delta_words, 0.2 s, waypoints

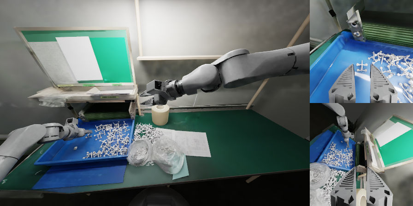R -76 252 435, -71 50 49, -1 -71 71, 40. L -575 590 474, -22 77 60, 94 0 34, 64. Base. Camera 653, -1 53 85, 100 1 0

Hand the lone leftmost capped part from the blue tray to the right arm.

R tipaway 0 open 1 L left 2 down 8 away 6 tipaway 0 close 3 B500500500
